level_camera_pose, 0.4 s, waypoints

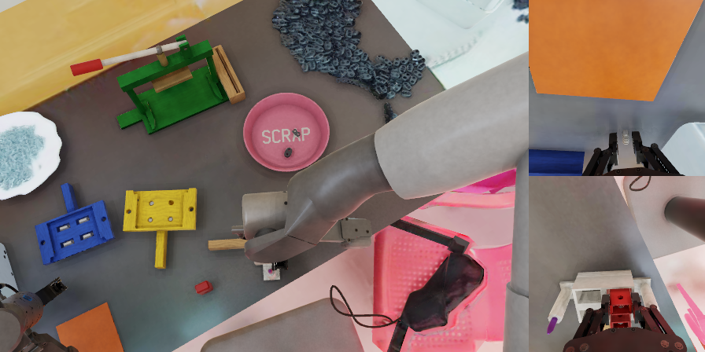R -17 796 134, 0 100 0, 6 0 -100, 25. L -442 841 65, -22 94 27, -79 -1 -62, 18. Camera 855, -5 95 32, 100 6 0
R496699284500600500506500400025 L390710266478594527421499438018

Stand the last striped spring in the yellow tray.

R496699284500600500506500400000 L389710266478594527421499438000
